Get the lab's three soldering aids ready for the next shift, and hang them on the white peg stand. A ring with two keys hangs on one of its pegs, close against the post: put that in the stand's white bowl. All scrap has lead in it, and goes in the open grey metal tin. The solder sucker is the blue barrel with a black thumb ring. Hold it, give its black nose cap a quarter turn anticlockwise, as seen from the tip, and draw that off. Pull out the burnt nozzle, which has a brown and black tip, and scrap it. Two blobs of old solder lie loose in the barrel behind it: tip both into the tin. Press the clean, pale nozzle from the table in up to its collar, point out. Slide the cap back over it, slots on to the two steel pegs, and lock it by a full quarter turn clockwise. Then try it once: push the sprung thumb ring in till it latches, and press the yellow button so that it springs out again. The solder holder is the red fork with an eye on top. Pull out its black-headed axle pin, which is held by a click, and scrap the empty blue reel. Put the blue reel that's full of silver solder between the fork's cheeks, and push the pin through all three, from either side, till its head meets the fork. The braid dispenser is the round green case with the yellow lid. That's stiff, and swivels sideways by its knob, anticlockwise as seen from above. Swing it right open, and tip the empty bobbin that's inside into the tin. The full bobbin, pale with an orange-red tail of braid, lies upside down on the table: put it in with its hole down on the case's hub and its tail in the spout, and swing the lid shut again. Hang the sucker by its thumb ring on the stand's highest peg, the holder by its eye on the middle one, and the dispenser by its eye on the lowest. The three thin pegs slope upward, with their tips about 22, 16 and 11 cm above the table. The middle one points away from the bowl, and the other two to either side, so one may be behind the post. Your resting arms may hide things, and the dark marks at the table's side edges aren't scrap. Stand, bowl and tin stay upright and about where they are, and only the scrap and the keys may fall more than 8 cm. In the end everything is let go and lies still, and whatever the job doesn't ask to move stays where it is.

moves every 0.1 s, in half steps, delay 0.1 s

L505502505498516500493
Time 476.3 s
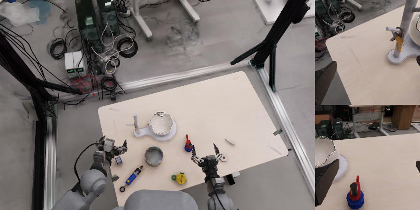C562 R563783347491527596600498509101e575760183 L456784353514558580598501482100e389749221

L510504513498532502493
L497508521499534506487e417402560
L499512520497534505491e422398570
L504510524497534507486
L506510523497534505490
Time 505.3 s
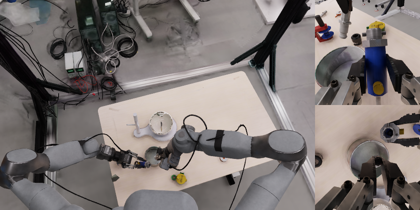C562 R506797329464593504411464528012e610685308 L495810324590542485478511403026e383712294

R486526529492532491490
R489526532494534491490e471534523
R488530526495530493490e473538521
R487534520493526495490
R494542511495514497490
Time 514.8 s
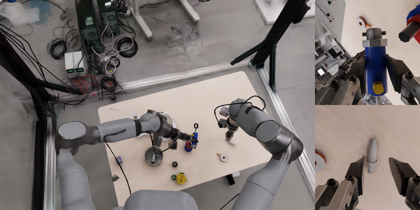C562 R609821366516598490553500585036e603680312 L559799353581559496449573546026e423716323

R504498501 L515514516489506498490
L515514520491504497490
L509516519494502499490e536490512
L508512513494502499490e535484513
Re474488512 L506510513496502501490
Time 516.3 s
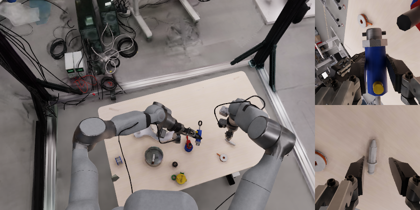C562 R609821366516598490553500585036e597678315 L565804359582555484454579540026e439716328

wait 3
R501522496500508500500
R504544489500514500500
R506548485498510500500
R509538490
R504518499500500498463e489512508
R502506500500500500463e489500506
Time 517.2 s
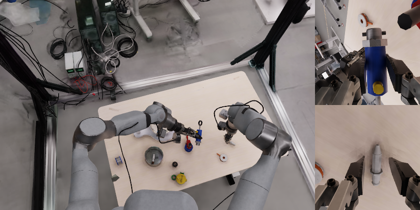C562 R610829364515598489559500581025e597684316 L565804359582555484454579540026e439716328

R502502500500500500475
R506502497500500498489
R504502497500500498489
R502502498500500500489
R502476498
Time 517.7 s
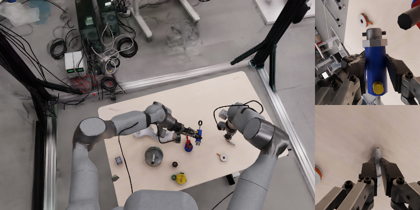C562 R610829364515598489558500581011e595683316 L565804359582555484454579540026e439716328

R501450496500498500490
R498448498501484496490
R493462495501474494490
R488474486499466492490
R489476486499464492490e470458501
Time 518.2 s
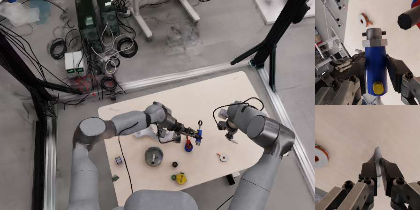C562 R610820363521597492544498590011e594673315 L565804359582555484454579540026e439716328

R485480484499464492490
R491482481498462490490
R487482480499462492490
R487482480499464492490
R485484482499464492490e502474488
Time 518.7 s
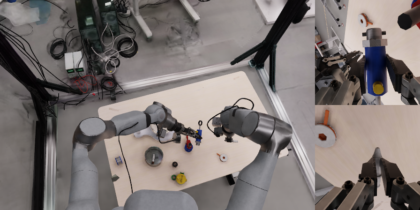C562 R607815360529596500514496599011e588665315 L565804359582555484454579540026e439716328

R485486482497462492490e508478487
R479488481499464496490
R477488484499464494490
R480488479497462492490
R481488481499462494490e504480489
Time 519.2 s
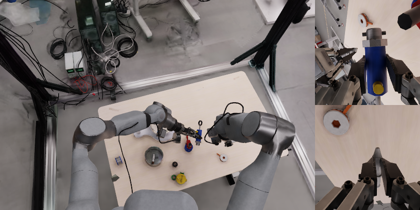C562 R603812356534593510480497598011e586658313 L565804359582555484454579540026e439716328

R482490479499464494490e516484485
R474494478497464496490
R470494481497462496490
R474494480499462494490
R474496478499462494490e509492492
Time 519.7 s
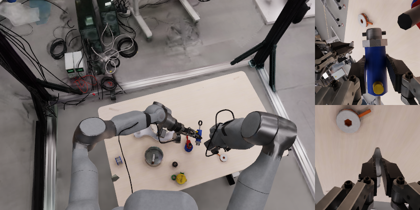C562 R598810352534592521447500585011e584654311 L565804359582555484454579540026e439716328

R472498476497464494490e519496491
R464500476498466498490
R458500479500462498490
R459502474499462496490
R457506473499462496490e502504502
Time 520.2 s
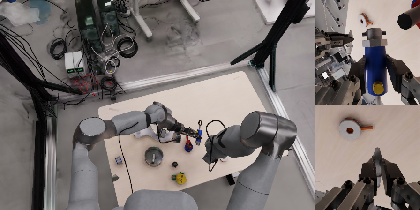C562 R590810347529590532421503561011e583652311 L565804359582555484454579540026e439716328

R449508472500462498490e511512502
R438514466500464500490
R432514467502466502490
R429516465500468502490e496522513
R444512471500476500490e513524508
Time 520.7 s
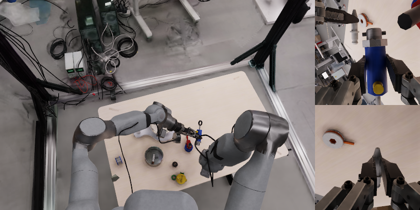C562 R576812341518589542405504532011e579654313 L565804359582555484454579540026e439716328

R445510475503482504490
R446510479503484504490
R452510478502486502490e510526511
R461508484502488502490e525528506
R467508483501492504490
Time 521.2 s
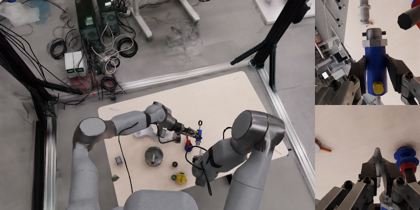C562 R564814337511588547401503517011e581660315 L565804359582555484454579540026e439716328

R476504490500494502490
R488500500e528512495
R493496509e543510489
R496494515
R495494517
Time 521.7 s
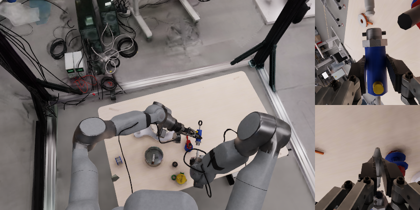C562 R560814336508588547401502513011e587663315 L565804359582555484454579540026e439716328

R499492518e527502490
R499492516502498500490e535506488
R498496511
R496500503
hold
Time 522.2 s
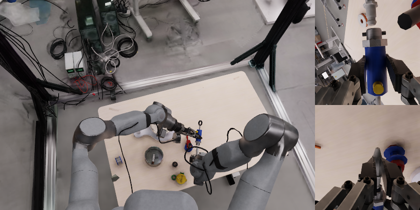C562 R560812339508588547401502512011e591663313 L565804359582555484454579540026e439716328

hold
R497500507498500502490
R498498511495500505490
R499494516
R501490520e522498488
R500494510e519502493
